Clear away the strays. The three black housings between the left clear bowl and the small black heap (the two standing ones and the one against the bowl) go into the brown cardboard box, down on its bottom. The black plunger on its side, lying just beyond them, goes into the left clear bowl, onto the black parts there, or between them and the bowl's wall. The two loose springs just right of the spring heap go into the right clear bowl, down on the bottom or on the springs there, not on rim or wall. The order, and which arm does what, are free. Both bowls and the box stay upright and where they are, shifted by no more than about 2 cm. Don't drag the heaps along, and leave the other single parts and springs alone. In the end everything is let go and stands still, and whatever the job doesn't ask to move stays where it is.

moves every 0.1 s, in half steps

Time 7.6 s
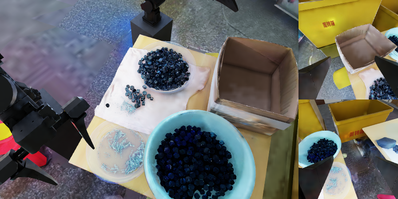C563 R466603271557563447432501427086 L572605387557564448432500426087

L491506494495496508460
L484514489493492516460
L467528476487484533460
L454538467481478546472
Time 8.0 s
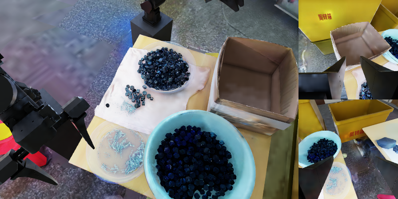C563 R466603271557563447432501427086 L567609384550569448439485422026

L439546457479468557494
L432552452480460564500
L427556448486456567500
L429554447490452565500
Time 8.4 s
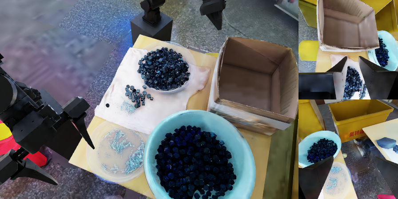C563 R466603271557563447432501427086 L553619374531581450476456413022

L426556447497450560500
L423556446500446558500
L423556446507442554500
L423558446510438552500
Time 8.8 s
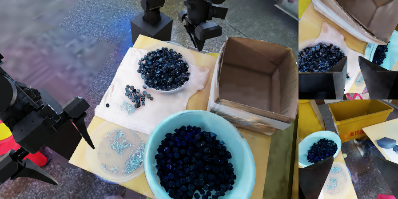C563 R466603271557563447432501427086 L538630363514591462527459413022

L423558446515436545500
L422558444518434541500
L423556446522430533500
L423556446524428528500
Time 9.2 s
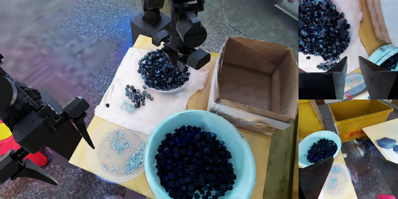C563 R466603271557563447432501427086 L522642352504598479572483433022

L426554447524426521500
L424556448526426517500
L432548452524432509500
L437544458524438504500
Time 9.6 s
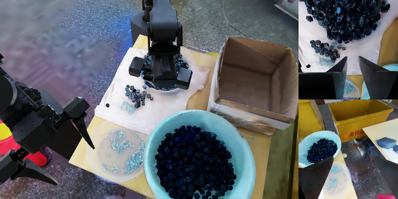C563 R466603271557563447432501427086 L508653342500600498597499474022

L458530469516456500500
L473520482512470500500
L489508493504486500500
L498502497
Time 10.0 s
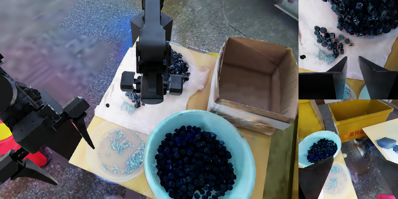C563 R466603271557563447432501427086 L503657338500600506600500492022

L500500500
hold
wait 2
L500514504
L499528510502500499500
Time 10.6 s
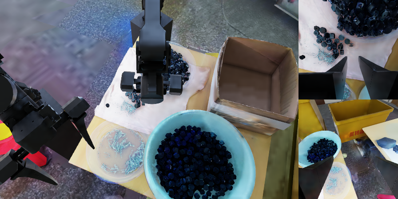C563 R466603271557563447432501427086 L503658339500600505600500492022

L501540509
L501546506
L501542502
L501536502
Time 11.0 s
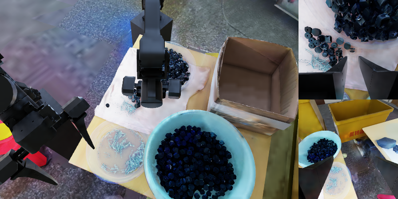C563 R466603271557563447432501427086 L503667340501600506600500492022

L501528502
L502524503
L501520502
L500516500
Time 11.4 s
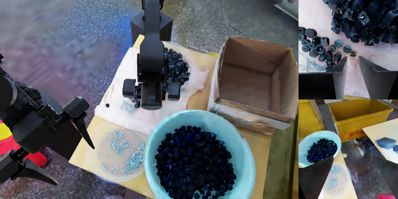C563 R466603271557563447432501427086 L503671341501600506600500492022

L500512500
L500508500
L500506500502500499491
L500504500502500499491
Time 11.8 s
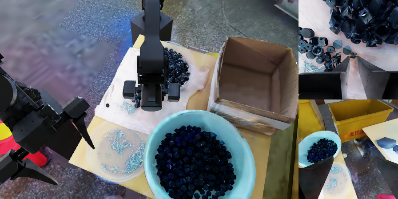C563 R466603271557563447432501427086 L503672340501600506600500492012

L500502500500500500493
L500500500500500500495
hold
hold
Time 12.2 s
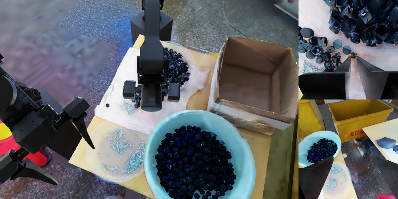C563 R466603271557563447432501427086 L503673340501600506600500492008

hold
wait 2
L502486499
L503474498
L504448500498508501500
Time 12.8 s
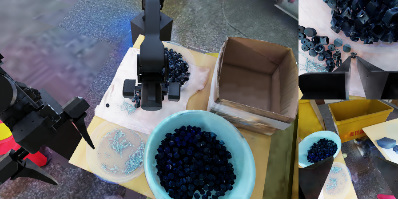C563 R466603271557563447432501427086 L503669340501600506600500491008

L503428501497518502500
L501434513496528500500
L498448524496532500500
L500474547498534501500
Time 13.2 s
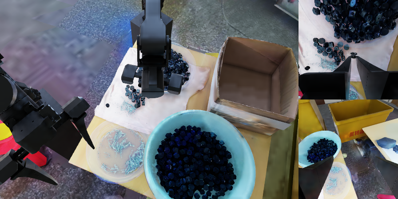C563 R466603271557563447432501427086 L503657344501600503596500473008

L499490564498534501500
L497506576496536500500
L496510582496538500500
L497526565498534501500
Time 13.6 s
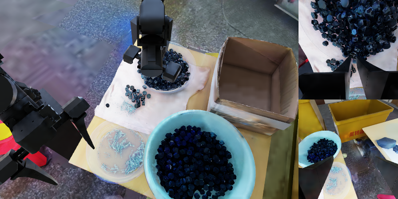C563 R466603271557563447432501427086 L503658358501600500586500450008

L498536543498528501500
L500536523498516501500
L498528508497510499500
L498516501500504500516
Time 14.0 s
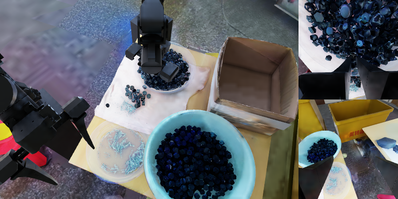C563 R466603271557563447432501427086 L502664363500600499580499441011

L498508501500502500516
L500502500500500500510
hold
hold
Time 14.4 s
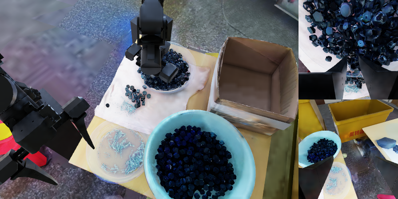C563 R466603271557563447432501427086 L502664363500600499580499440022

hold
L500482500
L499464498500502500500
L495460484503520493500
L492466475506536487500
